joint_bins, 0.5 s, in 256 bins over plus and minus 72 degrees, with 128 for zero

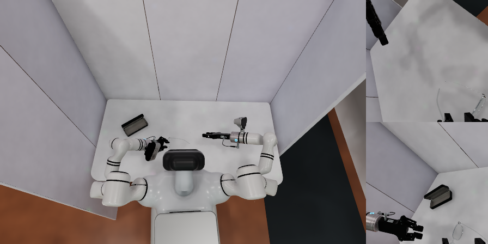R joints 7 108 -64 -87 -91 -95 152, 325 -138 237, 32 85 -41, 47 -52 -71, 43. L joints -9 -110 90 113 121 85 -74, 305 86 175, 29 -60 -74, -66 44 -61, 25. Camera -183 6 1336, 48 -2 -88, -5 -100 -1

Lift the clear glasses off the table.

127 126 127 125 127 130 136 158 96 130 161 130 168 139 121 94
